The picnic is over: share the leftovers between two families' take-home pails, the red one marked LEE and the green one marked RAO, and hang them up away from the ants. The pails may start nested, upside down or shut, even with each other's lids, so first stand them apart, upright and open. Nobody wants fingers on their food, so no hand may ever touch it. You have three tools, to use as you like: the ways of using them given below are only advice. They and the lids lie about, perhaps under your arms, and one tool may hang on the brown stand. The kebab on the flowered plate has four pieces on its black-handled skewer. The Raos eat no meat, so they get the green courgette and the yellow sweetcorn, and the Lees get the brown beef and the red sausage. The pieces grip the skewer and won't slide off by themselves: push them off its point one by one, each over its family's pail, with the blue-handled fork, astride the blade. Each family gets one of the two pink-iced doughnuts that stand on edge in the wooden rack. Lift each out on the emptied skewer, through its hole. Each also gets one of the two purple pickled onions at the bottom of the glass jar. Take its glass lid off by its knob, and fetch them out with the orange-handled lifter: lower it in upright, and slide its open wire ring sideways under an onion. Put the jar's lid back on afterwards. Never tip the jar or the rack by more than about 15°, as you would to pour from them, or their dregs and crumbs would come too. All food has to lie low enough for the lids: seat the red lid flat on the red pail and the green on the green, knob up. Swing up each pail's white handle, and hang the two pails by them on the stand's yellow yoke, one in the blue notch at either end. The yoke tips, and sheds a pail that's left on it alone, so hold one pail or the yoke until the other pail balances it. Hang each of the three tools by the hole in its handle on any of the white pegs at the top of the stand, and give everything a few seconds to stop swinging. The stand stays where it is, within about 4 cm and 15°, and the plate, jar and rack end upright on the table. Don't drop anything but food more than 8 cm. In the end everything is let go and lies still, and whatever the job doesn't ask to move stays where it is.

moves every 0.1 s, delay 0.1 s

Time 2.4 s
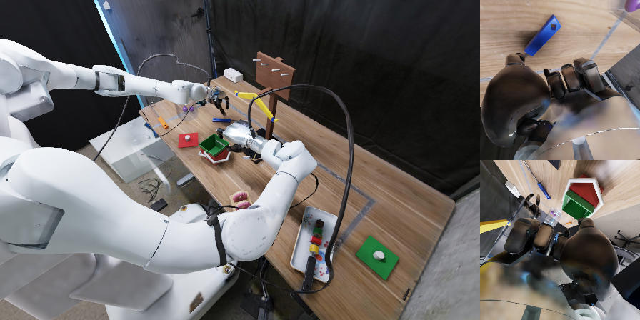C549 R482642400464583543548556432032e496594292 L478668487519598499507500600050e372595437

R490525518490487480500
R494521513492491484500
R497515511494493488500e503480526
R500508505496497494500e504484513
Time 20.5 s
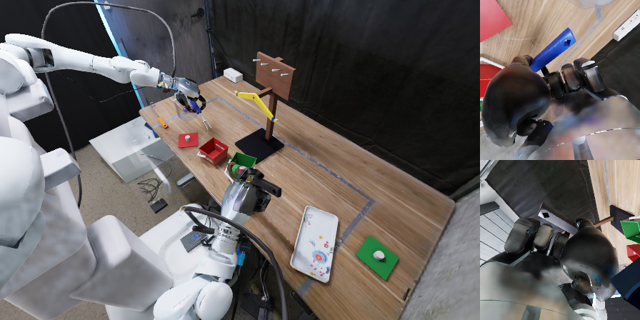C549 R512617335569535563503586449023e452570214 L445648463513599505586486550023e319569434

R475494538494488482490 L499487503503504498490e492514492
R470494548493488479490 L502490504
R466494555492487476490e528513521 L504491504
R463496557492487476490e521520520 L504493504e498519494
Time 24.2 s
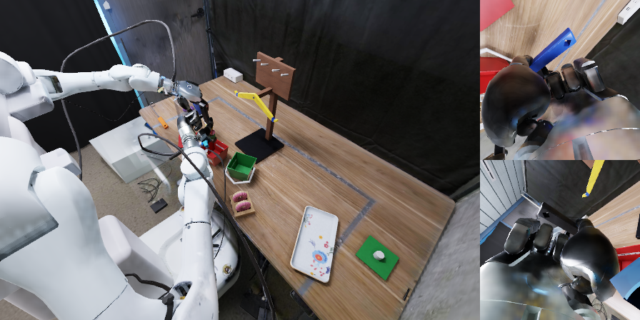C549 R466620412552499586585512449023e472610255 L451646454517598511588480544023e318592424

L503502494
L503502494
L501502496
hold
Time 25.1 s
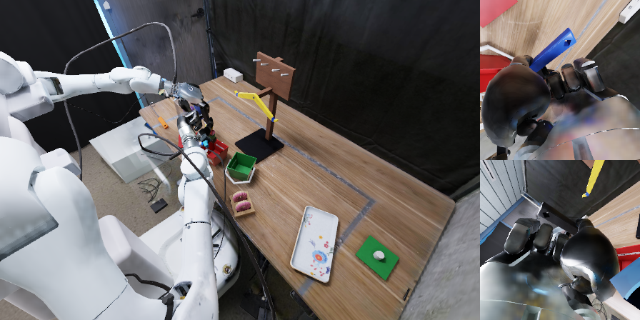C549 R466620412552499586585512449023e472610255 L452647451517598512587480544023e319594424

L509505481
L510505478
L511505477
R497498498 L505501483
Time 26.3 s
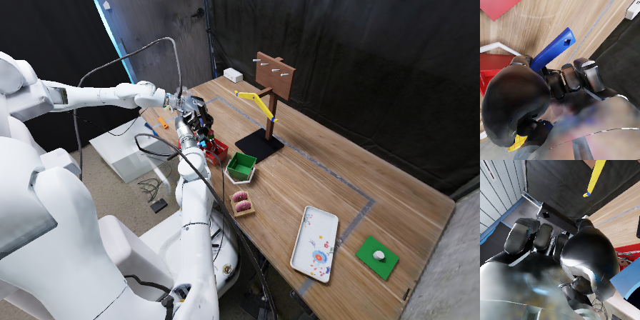C549 R465619411552499586585512449023e472609254 L456658442515597516588479543023e322601420

L500505501
hold
hold
hold
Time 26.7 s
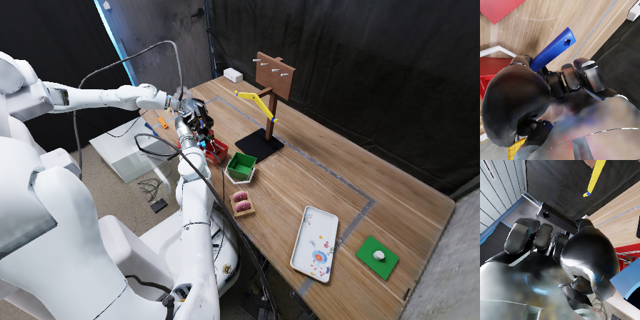C549 R465620411552499586585512449023e473609253 L456660442515598516588480544023e322601420

hold
hold
R507495495 L500488507
R514490489 L500476514499500500490
R524490483 L508474514
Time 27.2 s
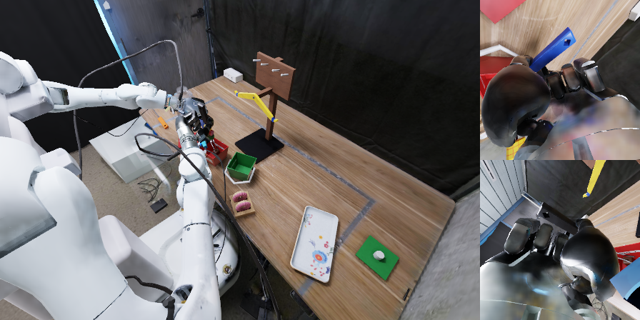C549 R466619409551499586585513449023e474607252 L456658443515598514588480544023e322601421

R528494480 L515479507500500499490
R526498482 L515487499
R527500481 L516487496
R529501479 L518483493499500499490
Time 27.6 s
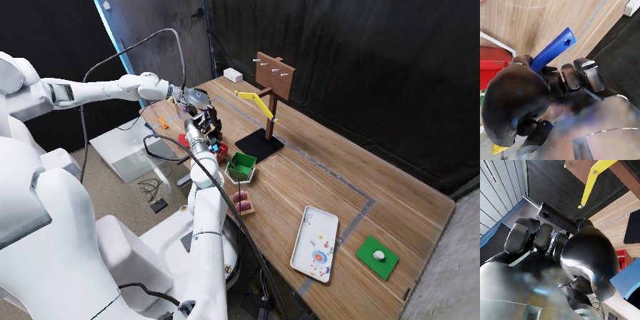C549 R476616402551499586585513449023e477598246 L461650446515598514588480544023e326600424

R528502482 L517483491
R527503482 L519482487
R528504479 L522481482499501499490
R525505482 L520482483
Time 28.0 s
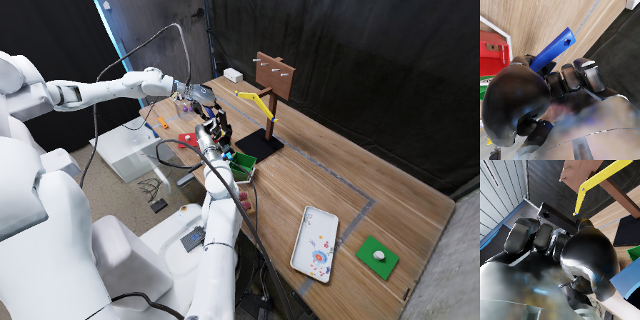C549 R486616394551499586585513449023e478591241 L468643442516598513587480544023e333604425

R522507485e493500493 L518485482
R519508487e490506494 L518487479
R520509487 L518488477
R513505492 L510494486
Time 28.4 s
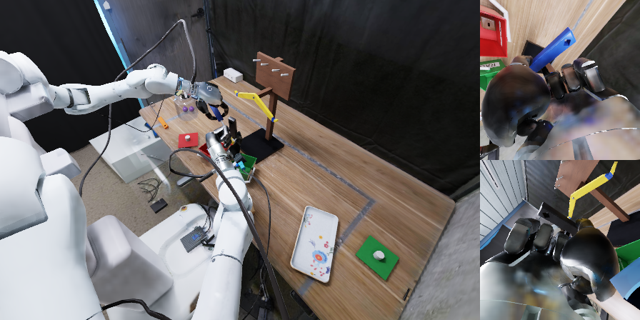C549 R494619388551499586585513449023e476589238 L476637435517598513587479544023e341607425

R505502497 L506499488
Re493509499 L505503488
Re492511499 L506503486
R502500499 L504502490
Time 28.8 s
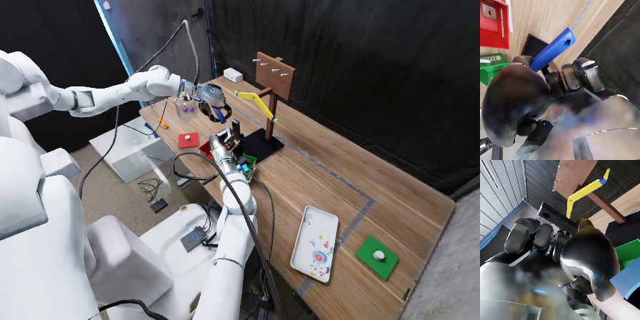C549 R496620387551499586585513449023e475590237 L479637430518598513587479543023e345609424

L503502493
L503502493
L502502493
Re493510500 L502501493
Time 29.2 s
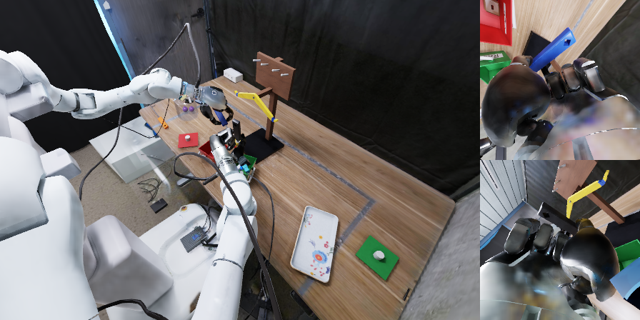C549 R496619387552499586585513449023e474590237 L480638427518598513588479543023e347611423

Re493510500 L503501493
L503501493
L501501496
hold
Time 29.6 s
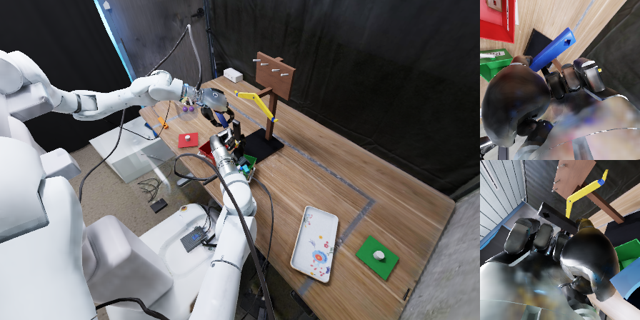C549 R496620387552499586585513449023e473592237 L481638425518598512588479543023e348612422

hold
hold
hold
hold
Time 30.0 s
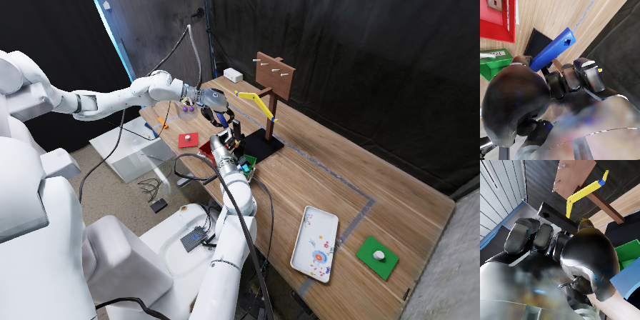C549 R496619387552499586585512449023e473593237 L481638424518598512588479543023e348612422

hold
L502501495499500500490
L505503490
L508504484
L509506481
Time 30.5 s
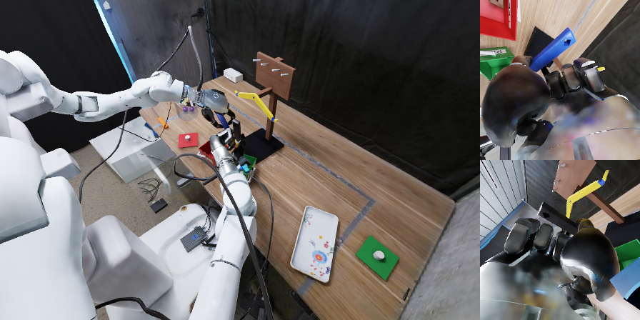C549 R496619387552499586585512449023e472593237 L483638422518598512587479544023e350613421

L509506479
Re496505500 L510507479
Re496505500 L506511488502500502490
L502516498505499503490
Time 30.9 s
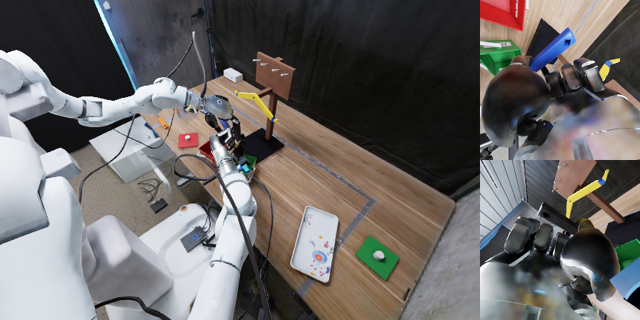C549 R496620387552499586585512449023e472594237 L486640415518598513587479543023e354617418

L500522504503499503490
L500527504
L500528506
L499530506
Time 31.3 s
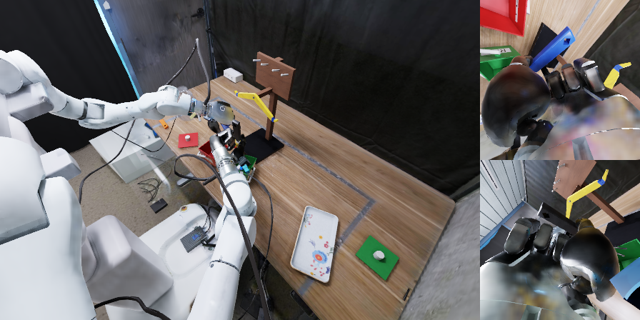C549 R496620387552499586585512449023e472594237 L487648416516597516587479544023e355618416

L498530507
L498530507
L498519504
L497509502
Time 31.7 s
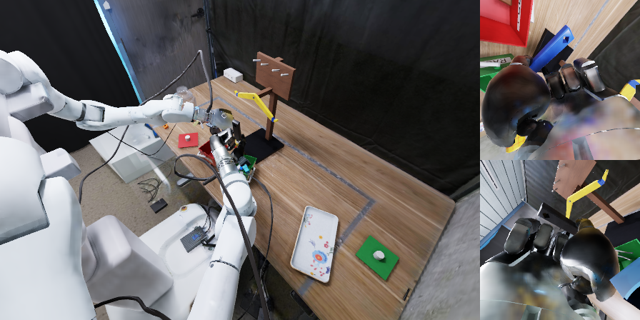C549 R496620387552499586585512449023e471594237 L488658419515598516588479544023e353618415

hold
hold
hold
R497496503 L493490509499501500490
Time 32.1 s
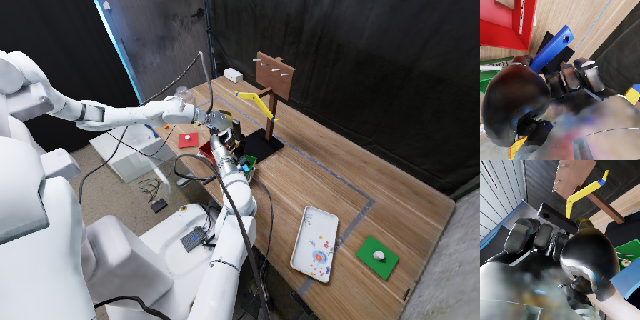C549 R497619387552499586585512449023e472594237 L487659419514598516588480544023e353618415

R494492505499499500490 L487479517
R495492505 L489477519500501500490
R491492509498497500490 L486481519499502501490
R486494513496495500490 L480485523498503502490
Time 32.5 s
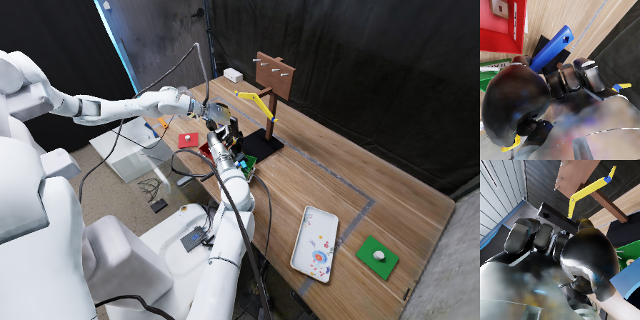C549 R494617389550500586586512450023e473593237 L483653423514598513589482542023e349614420

R485494513496496499490 L482486525498502501490
R484495514496496500490 L483486526498503501490
R482496515495495500490 L481486527497504502490
R485495513496495500490 L484488528498502501490
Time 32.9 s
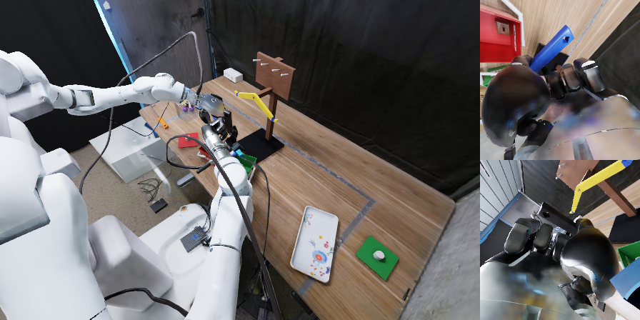C549 R488616394545506589589509455023e476593241 L475648431512599507592486537023e342607426

R483495514496495500490 L484487528498503501490
R481497517495495500490 L481487528497504502490
R482496515496495500490 L484488529498502501490
R481497516496495500490 L486485529498503500490
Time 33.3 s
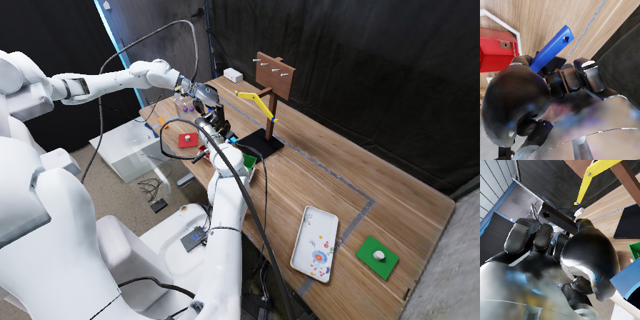C549 R481614400539512591592506460023e480595247 L468643441510600502594490533023e338598431

R479499518495495500490 L483485528496505501490
R480498516495495500490 L485486529497503501490
R480501517495494500490 L487484525497503501490
R479505518495494500490 L488484517496504501490
